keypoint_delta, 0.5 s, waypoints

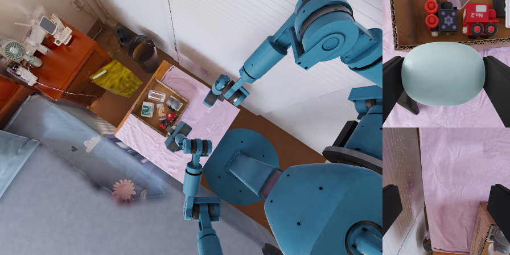R 110 893 211, 0 100 8, -55 7 -83, 72. L -93 930 25, -26 94 21, 61 -1 79, 60. Camera 1052, 0 100 5, 100 0 0

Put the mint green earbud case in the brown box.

R501500500499499500499499500 L460465535491499492509501508
